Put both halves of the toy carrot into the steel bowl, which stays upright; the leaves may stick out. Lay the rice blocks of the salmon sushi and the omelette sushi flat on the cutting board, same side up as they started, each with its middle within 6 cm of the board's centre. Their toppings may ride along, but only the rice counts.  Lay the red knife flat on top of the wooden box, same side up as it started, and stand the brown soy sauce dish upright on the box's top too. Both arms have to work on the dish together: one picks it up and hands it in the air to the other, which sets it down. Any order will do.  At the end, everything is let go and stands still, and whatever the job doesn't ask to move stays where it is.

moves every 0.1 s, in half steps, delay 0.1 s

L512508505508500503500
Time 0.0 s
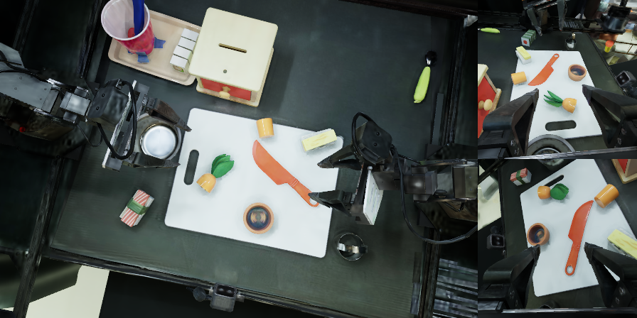C583 R534644258424565506540539583062 L476636273589534470473487405062

L523514511515500508500
L544520519537506512500
L563522529555512516500
L569524534566520519500
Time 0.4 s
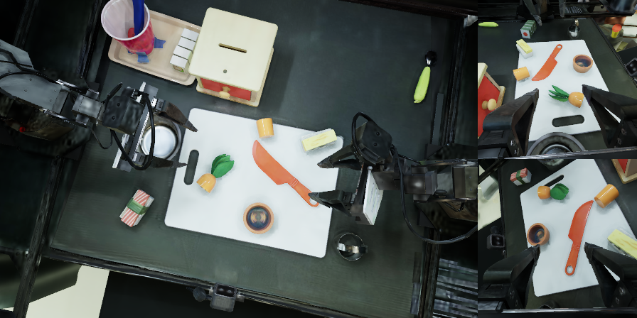C583 R534644258424565506540539583062 L481642275584547474468503405062

L569524532570526522500
L565522531570532524500
L565520531568536525500
L563518531565540527500
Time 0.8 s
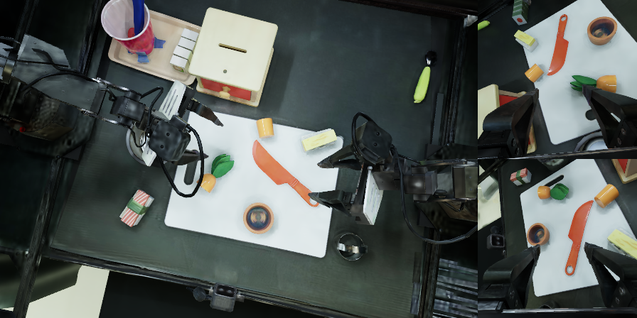C583 R534644258424565506540539583062 L491649279570570483446536424062

L563516531561540527500
L565516531557540528500
L567518533557542528500
L567516533549538527500
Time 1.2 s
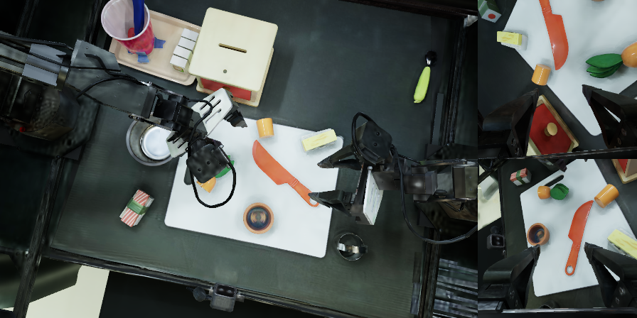C583 R534644258424565506540539583062 L501655283551586496420545460062

L565512533542532525500
L555504528529520515500
L544496525517512508500
L529486515508506501500
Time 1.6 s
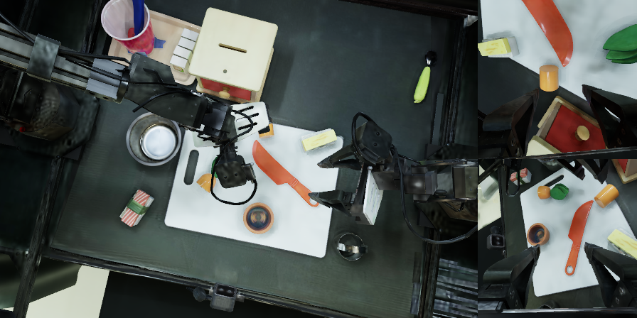C583 R534644258424565506540539583062 L509661286537593507409538484062

L521480512
L515476510501498494500
L513474507499498494500
L513474507499498494500
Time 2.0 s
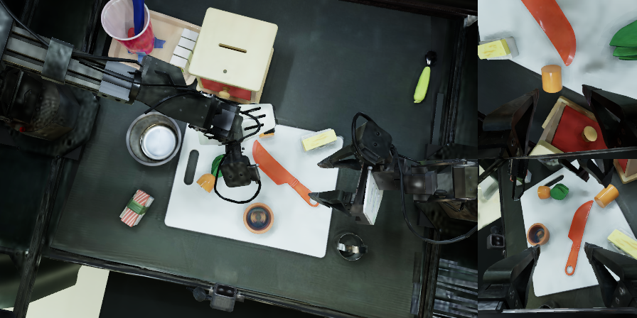C583 R534644258424565506540539583062 L510661287536593507408537486062

L513474507499498494500
L509478507499498494500
L508482503
L504484500
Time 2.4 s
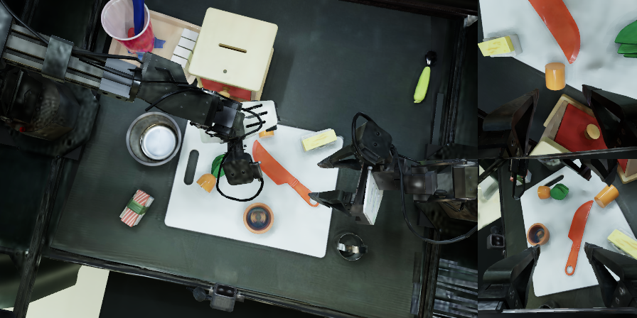C583 R534644258424565506540539583062 L511660288538592507409538485062

L504490498
L502494498
hold
hold
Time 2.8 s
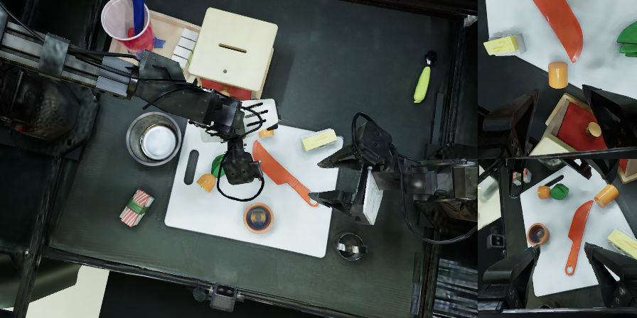C583 R534644258424565506540539583062 L511659288539592507409539485062

hold
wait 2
L508512501500506500500
L514522503500512500500
L521546508500508500500
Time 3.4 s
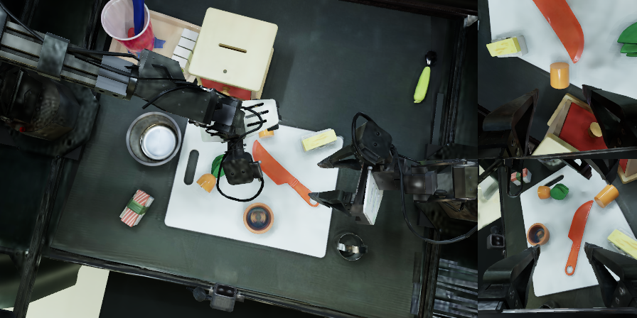C583 R534644258424565506540539583062 L512658287540591505409541488062

L525568511
L519562506
L514548503
L506534503
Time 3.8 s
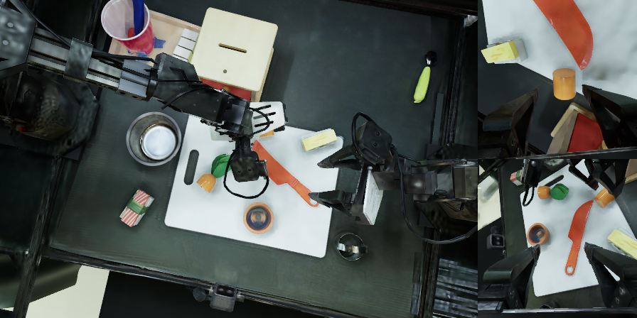C583 R534644258424565506540539583062 L517666288541591504410541489062

L502522502
L498518504
L496518502
L498518502502500504492
L496518504502500504492
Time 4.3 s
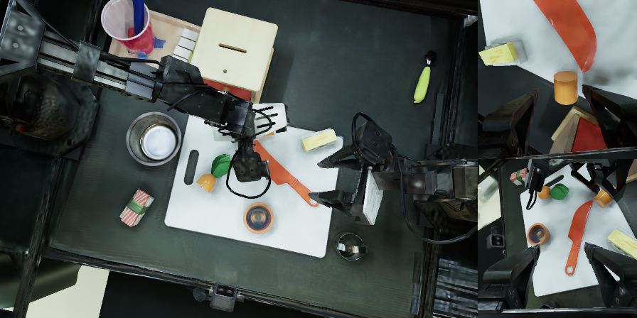C583 R534644258424565506540539583062 L517667288541591505409541489059

L498512502502500502489
L498508500500500502492
L498506500500500502460
L500504502500498500460
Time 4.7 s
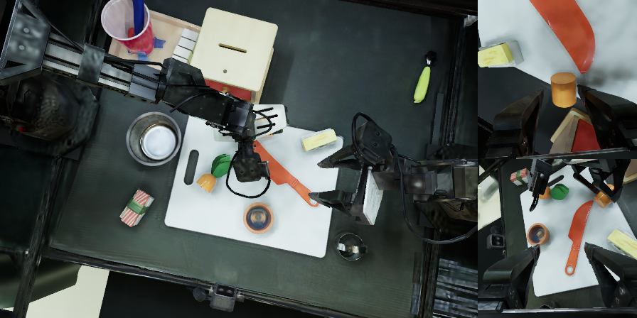C583 R534644258424565506540539583062 L517669289540592505409540490035

R498510500499502492500 L500490502500500500466
R498518498500504484500 L498476500500500500466
R492532495498508466494 L476450495500502500466
R489540491497510449494 L454424493500504498490
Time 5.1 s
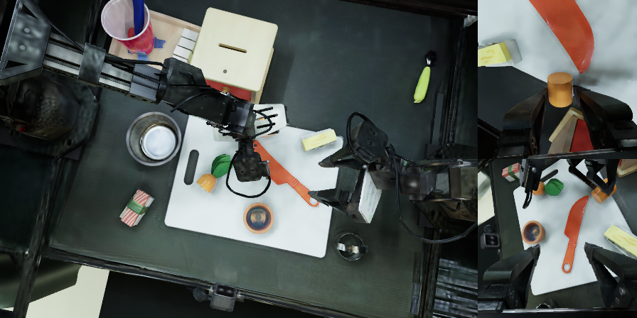C583 R535649259435576508549534580058 L515665289539592505409539489035

R487544487499516437492 L409424482500510498490
R490546485501520432494 L372440474500516500490
R490540485503518438493 L351458468500520500490
R491536489502516446500 L344468469500522500490
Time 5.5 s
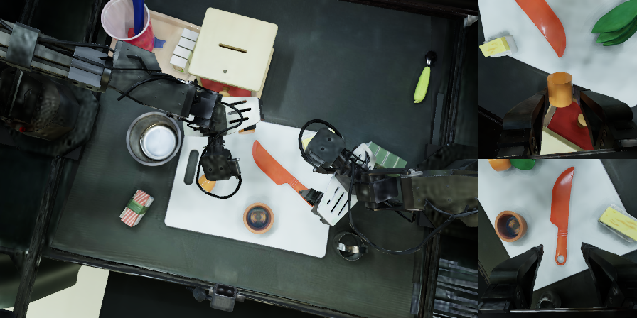C583 R534658258467594513565512575050 L498655287540591503409540495035

R491522489502510464500 L342482471500522502490
R491512491502506478500 L344492471500522502490
R491500491501502492500 L360508475502518504490
R493494493 L378520479502514504490
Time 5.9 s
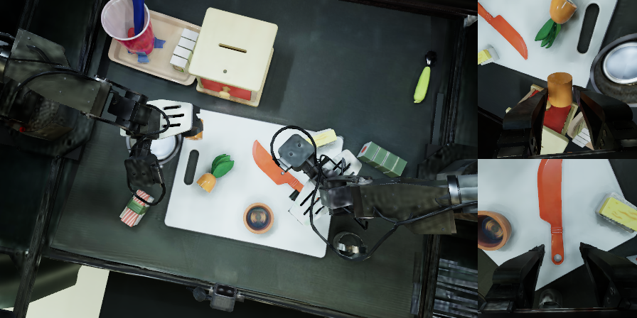C583 R534662257486598515570499571048 L472650282542591497409542505035

R491490491 L413524487502510504490
R493490491 L439524491502508504490
R493488491 L466518496
R495490493 L480516500
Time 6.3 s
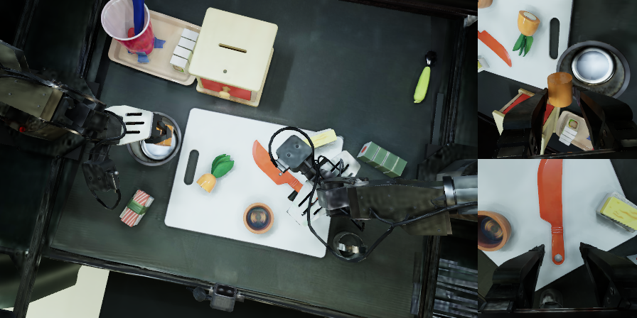C583 R534662257486598515570499571048 L462652281542591496410542509035

R496494498 L486516498
R496494498 L488514499
R498494500 L490514499
L490514499
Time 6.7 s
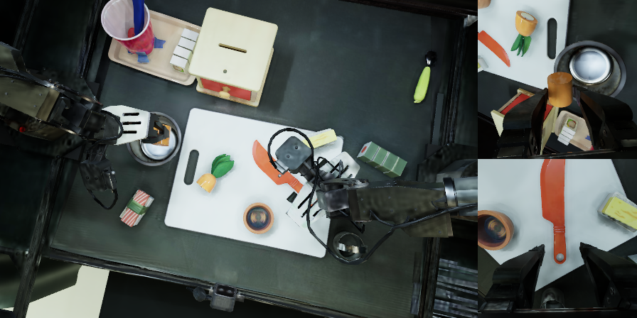C583 R533661256485598515570500571048 L461652280541591496410542509035

L492512499
L494510499
L498506500
hold
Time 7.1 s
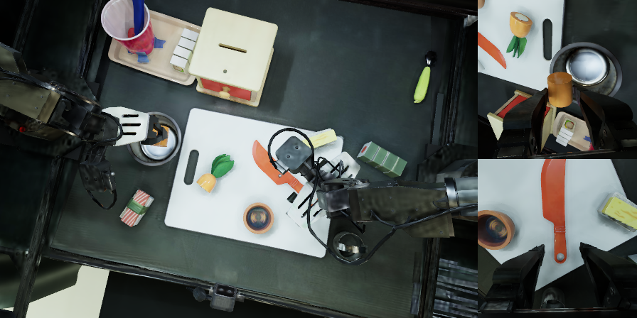C583 R533661256485598515570500571048 L460653280540592496409540510035

hold
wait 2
R498516502
R495532506
R491552507
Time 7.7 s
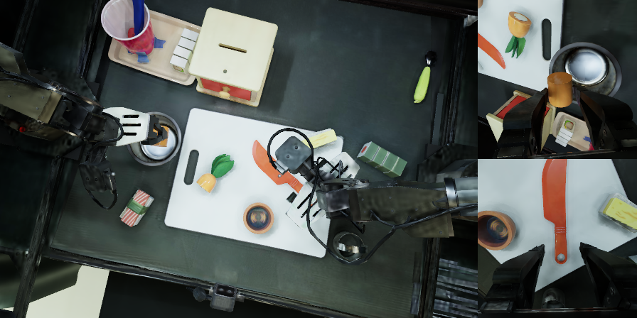C583 R532662256484598515570501572048 L460654280540592496409540510035

R493570511
R499564510 L500516500
R507552513 L500532500
R509532509 L498554500
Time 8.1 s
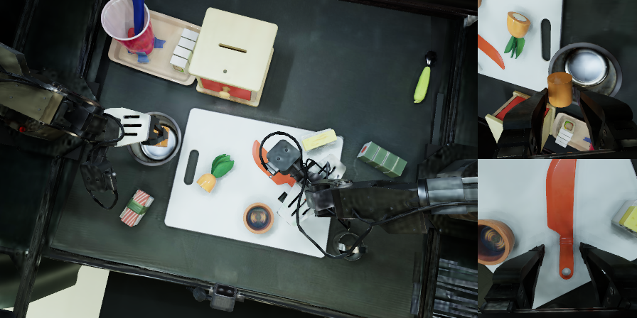C583 R529671257483597515569501572048 L460656280540592496409540510035

R513520509 L498570498
R513516507500500496495 L498558498
R513514507500500496495 L500540498
R513514507500500496494 L500520500
